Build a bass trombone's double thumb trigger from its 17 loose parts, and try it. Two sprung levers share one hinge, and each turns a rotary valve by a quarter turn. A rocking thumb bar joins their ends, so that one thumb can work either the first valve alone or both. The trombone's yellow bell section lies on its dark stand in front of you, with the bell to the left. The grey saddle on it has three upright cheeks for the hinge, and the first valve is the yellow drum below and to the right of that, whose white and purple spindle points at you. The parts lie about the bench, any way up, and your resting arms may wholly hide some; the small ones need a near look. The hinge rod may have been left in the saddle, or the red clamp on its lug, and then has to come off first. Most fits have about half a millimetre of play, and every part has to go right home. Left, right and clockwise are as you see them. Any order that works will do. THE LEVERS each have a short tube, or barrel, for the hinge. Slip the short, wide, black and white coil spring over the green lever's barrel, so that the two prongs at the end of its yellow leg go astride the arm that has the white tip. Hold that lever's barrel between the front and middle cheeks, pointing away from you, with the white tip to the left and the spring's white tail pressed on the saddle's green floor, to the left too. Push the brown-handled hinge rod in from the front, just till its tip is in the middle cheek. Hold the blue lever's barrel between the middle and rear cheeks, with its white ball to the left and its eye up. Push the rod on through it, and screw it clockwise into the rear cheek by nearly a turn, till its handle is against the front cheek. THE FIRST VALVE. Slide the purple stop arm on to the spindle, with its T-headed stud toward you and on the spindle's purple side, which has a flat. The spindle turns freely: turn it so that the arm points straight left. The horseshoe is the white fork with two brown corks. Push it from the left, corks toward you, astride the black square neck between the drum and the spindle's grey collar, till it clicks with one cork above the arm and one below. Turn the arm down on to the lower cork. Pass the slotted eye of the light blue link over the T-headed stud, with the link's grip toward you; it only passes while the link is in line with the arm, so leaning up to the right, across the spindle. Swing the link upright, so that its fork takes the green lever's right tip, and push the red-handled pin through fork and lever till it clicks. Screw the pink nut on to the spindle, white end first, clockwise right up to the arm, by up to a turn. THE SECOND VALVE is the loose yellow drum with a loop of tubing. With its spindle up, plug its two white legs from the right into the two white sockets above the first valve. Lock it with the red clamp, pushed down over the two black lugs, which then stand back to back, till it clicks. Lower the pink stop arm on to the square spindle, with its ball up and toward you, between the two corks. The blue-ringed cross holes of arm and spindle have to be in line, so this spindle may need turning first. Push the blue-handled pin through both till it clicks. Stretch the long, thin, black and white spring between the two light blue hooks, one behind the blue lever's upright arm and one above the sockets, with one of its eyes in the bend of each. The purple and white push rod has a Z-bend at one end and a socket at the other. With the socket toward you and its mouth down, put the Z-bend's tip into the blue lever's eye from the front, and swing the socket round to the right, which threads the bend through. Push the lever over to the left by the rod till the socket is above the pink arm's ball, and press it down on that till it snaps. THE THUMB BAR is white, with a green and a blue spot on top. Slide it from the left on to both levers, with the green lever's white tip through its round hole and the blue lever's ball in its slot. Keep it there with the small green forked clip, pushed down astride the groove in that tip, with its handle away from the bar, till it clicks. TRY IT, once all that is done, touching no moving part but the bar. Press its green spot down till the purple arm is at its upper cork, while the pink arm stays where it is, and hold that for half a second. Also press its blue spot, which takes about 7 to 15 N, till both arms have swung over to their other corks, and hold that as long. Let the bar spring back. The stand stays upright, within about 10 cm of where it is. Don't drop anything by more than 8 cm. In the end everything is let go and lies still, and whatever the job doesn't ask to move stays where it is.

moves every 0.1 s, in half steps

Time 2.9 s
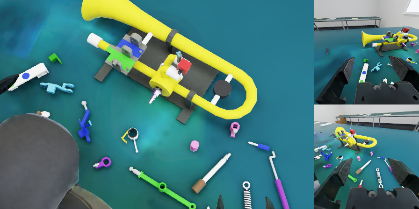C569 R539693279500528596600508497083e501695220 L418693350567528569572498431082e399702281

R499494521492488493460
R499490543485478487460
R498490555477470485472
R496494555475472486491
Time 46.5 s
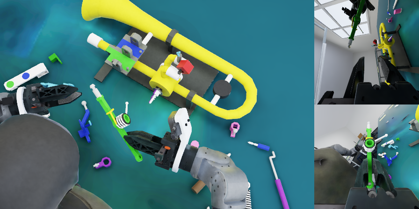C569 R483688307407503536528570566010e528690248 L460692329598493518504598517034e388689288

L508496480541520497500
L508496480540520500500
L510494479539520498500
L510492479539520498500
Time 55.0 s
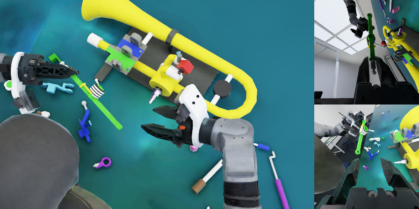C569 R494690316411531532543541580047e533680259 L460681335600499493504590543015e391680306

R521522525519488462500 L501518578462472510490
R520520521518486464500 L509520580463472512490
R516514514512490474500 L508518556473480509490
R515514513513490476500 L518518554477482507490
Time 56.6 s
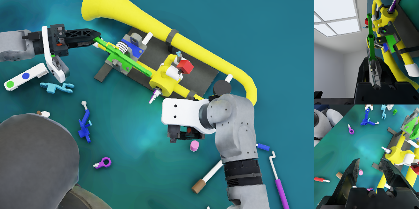C569 R506704318444581516502482598047e536671264 L469692363597513522485598508015e404681318

R525530479510468466500e504480491 L503502496
R527530473508466467500e507476487
R525532470506466468500
R524534468507464470500
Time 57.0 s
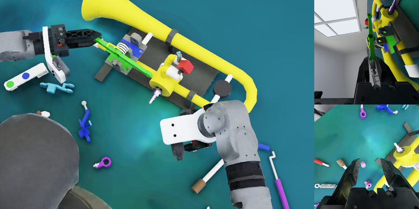C569 R511710312458590509478480595047e536668262 L469692362597513521484598508015e404681318

R527534464505464470500
R529534461503464470500
R531536455501464470500
R533538450498464470500
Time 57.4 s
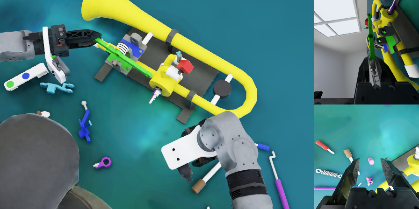C569 R516716304473596502454486588047e537667258 L469693362597514521484598508015e404681318

R530536449497466472500e503482479
R525532456497472477500e503480483
R521528461497476481500
R512518479499486489500
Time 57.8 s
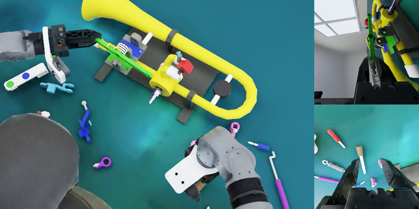C569 R520721295486599496439494579047e537664255 L469693362597514521484598508015e404681318

R512514483499488489500
R512514483497490490500
R513514482497490490500
R513512485498492492500
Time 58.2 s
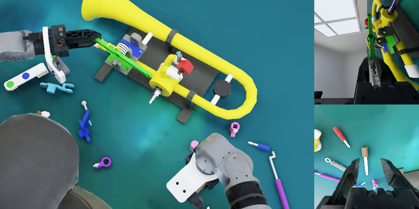C569 R521724292492599494433499574047e537664254 L469693362597514521484598508015e404681318

R510510488499494494500
R509508491499494494500
R509508491499494494500
R511508490499496494500
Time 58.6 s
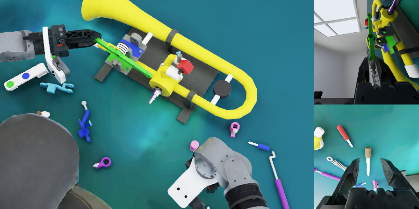C569 R522725290495600493430501571047e537664253 L469693362597514521484598508015e404681318

R510510488500496496500
R506506495
R504504498
hold
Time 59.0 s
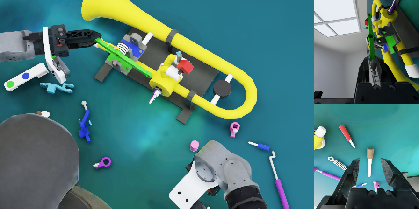C569 R523726289497600493429502570047e537664253 L469693362597514521484598508015e404681318

hold
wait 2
R504520504501502497485
R505538506503504496485
R506546508503504496492
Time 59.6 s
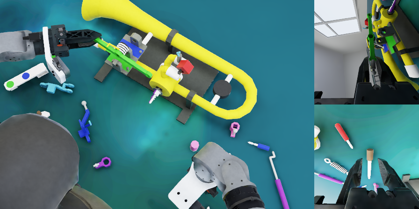C569 R523730290497600494429502571034e537666253 L469693362597514521484598508015e404681318

R508542507504504496500
R507536505
R505530502
R503518501
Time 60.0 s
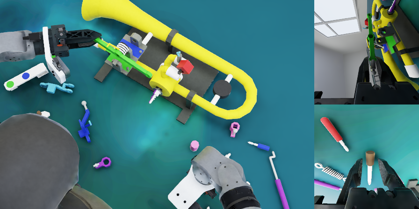C569 R523736290498600496430502571034e537669254 L469693362597514521484598508015e404681318

R503508501
R502502499500500500466
R500502500500500500466
R500502500500500500482
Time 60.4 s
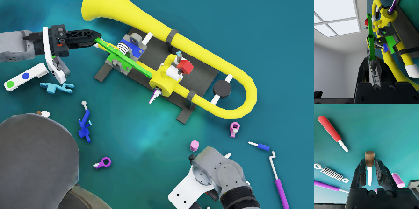C569 R524736290498600496430502572018e537670254 L469693362597514521484598508015e404681318

R502502499500500500483
R502502499500500500483
R500502500500500500483
R500478500
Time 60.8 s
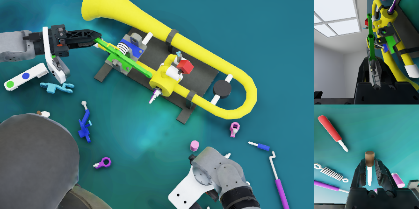C569 R524736290499600496430502571018e537669254 L469693362597514521484598508015e404681318

R500456500
R496438502
R490434503
R490456503
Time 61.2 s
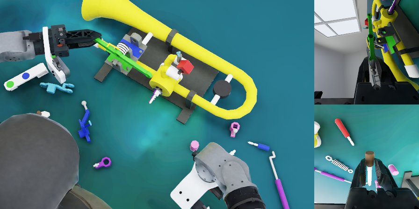C569 R525727290500600496430503572018e537664253 L469693362597514521484598508015e404681318

R490478503
R492492502
R495494503
R496494504
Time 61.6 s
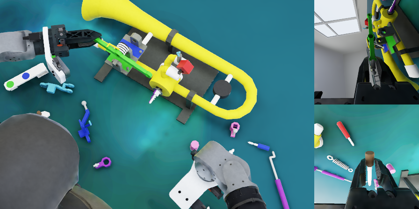C569 R524726290499600496430502571018e537663252 L469693362597514521484598508015e404681318

R497496504
hold
hold
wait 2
R473492513507498510490
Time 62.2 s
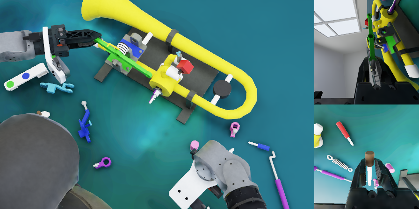C569 R523725291498600497430501571018e537663252 L469693362597514521484598508015e404681318

R446484527516496519490
R441482530517496521490
R436480532518496522490
R430480535519494524490
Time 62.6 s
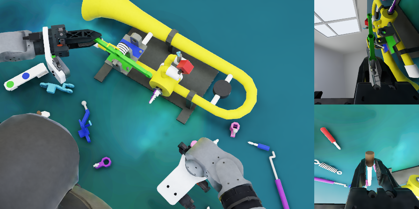C569 R513722296486599506429486569018e537664253 L469693362597514521484598508015e404681318

R436480532518494522490
R436480532520496521490
R432478534521496523490
R437480531520496521490
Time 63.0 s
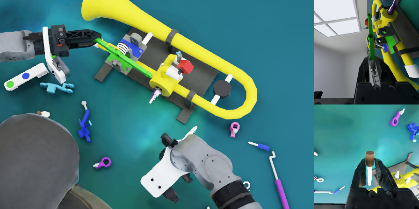C569 R502719302473595517430468564018e537667255 L469693362597514521484598508015e404681318

R437480531518496522490
R432478534521494523490e493536517
R437480531518494522490e492538515
R441478534521496521490
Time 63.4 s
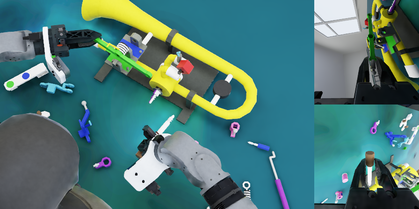C569 R490715307458587525434452558018e536672258 L469693362597514521484598508015e404681318

R441476539523496520490
R443480533521496519490
R440480532521496519490
R437478534521496521490
